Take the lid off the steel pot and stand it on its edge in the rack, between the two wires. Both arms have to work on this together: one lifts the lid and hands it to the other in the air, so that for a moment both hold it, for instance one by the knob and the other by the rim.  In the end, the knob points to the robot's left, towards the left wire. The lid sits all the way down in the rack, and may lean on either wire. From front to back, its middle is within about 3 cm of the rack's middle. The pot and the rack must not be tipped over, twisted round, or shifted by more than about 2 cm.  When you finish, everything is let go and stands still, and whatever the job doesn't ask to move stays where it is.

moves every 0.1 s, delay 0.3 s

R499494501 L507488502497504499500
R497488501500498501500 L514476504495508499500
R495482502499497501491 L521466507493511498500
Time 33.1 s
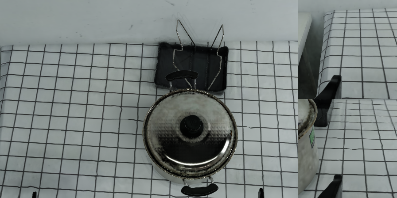C567 R576733291506538593600497495101 L425733291501531595600504498100

R496479503499497501491 L524462510492512498500
R497479503498498500494 L525463512491512498500
R498485503 L519474509494509498500
R497486503498499499494 L521477511494509499500
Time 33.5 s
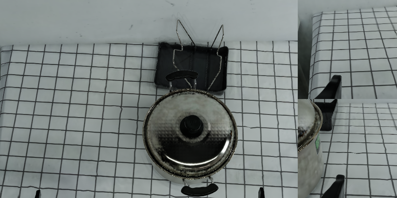C567 R574729291503537593600499497095 L430726292509536593599504489100

R496485504498498499494 L525477514493510499500
R495482504499497500500 L529472517492511499500
R497486503 L523478513495508499500
R497486504499498500494 L524481514495506500494
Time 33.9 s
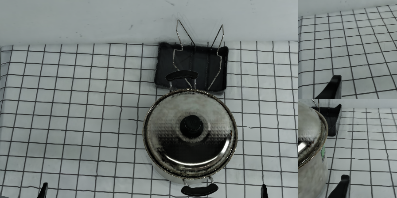C567 R573724292501538592600500499089 L436717296519543588598502478100

R497485505498498500494 L527483516494507501494
R496482506498498500500 L532480520493507501500
R497486504 L523484515495505500500
R497486504498498499494 L526487514495505500500
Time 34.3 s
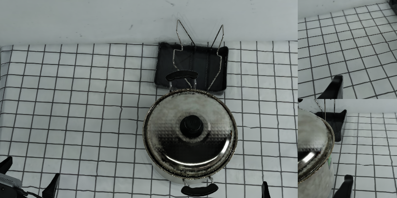C567 R572719293498538592600501501083 L445710300529549582594500467096

R496486505498497500494 L531488515495506501500
R494483507498497500500 L539487517494508501500
R496487506 L528490513496505501500
R497486506499498499493 L529492512496505501500
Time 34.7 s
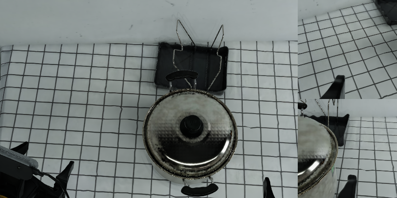C567 R571714294497539592600501503078 L453705305534554577592499460095

R496485506498498499493 L534494512496505501500
R495483507498497500500 L541493514495507502500
R496487506 L531495510497505501500
R496488507499498500494 L532497508497504502500
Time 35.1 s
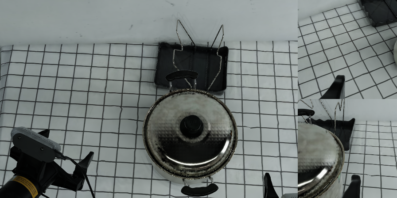C567 R569709295494540592600502506072 L463702310538559572589498454095

R496486508498498500494 L536498507497505502500
R495483509498498499500 L542498508496505502500
R496487507 L531498506497504501500
R496488507499498499494 L532501504497504501500
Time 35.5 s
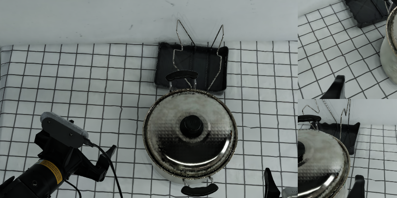C567 R568704297491541591600503508067 L475701314541563566585499448095

R495487508499498500494 L537502503498504502500
R494484510498497500500 L544503502497505502500
R495488508 L533502502498503502500
R494489508498497500493 L532503500498503502495
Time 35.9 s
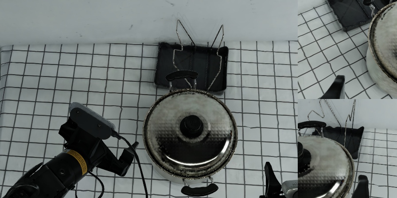C567 R566700299489541590599503510062 L486702316543566561582499443095

R494489509498497500493 L534504499499503502495
R494488509 L536505498499504501500
R495488509499498499500 L532505498499503501500
R497493506 L520503498
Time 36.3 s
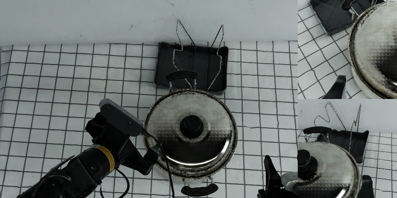C567 R564695301486542590599504513056 L498703316544569558580500439092

R498495505 L517502498499501501500
R498496505499499499500 L516501498
R498496505 L516501498499501500500
R499496505 L514502497499501500500
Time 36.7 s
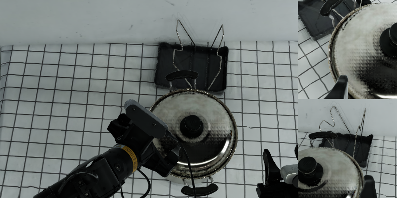C567 R563692303484542589599504515054 L507705315545570555577501436090

R499496505 L512502498
R498497504 L512501498500501500500
R498497504 L511501498
R498497504499499500500 L511500498500501500500
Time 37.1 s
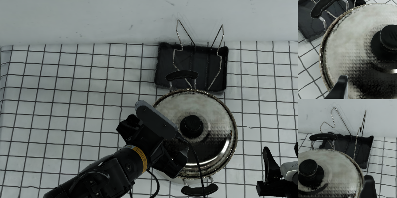C567 R562690304484543589599504515054 L511706315545571554576501435090

R499498504 L510500498
R499498503 L507499499
R499499503 L504499499
R500500503 L503499500
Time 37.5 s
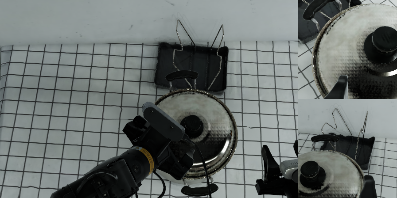C567 R562689304483543589599505516054 L514707314545571553576501434090

R500500503 L503499500
R500500503 L503499499
R500500502 L502499499
hold
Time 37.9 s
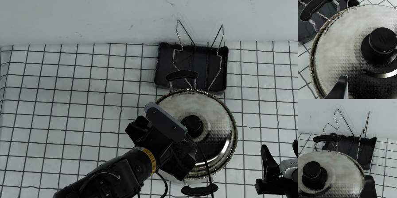C567 R561689304483543589598505517054 L515707314545571553575501434090

hold
hold
hold
L507509509500500500483
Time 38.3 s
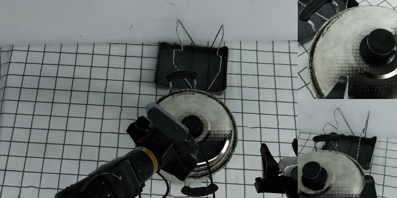C567 R561689305483543588598505517054 L515707314546571553576501434090

L515519518500500500483
L519524523500500500491
L519524525500500500483
L517520522501500499484
L514515519501500498491
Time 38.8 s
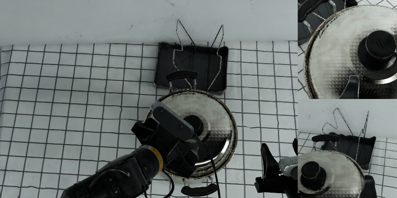C567 R561689305483544588599505517054 L518711316545572553575501434074

L512512516
L509509514
L507505511
L505504510501500499494
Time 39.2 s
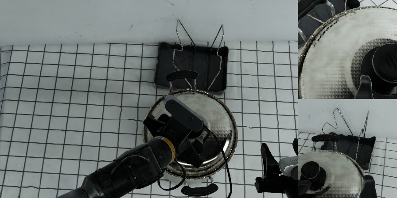C567 R561689305483544588599504517054 L524719322544573552576501435058

L505503509501500499494
L504503509
L504503509
L504503509
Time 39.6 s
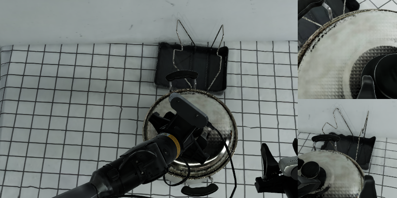C567 R561689305483544588599504517054 L526723325544573552576501435054

L503502507
L502500506
L501499505
L500498504
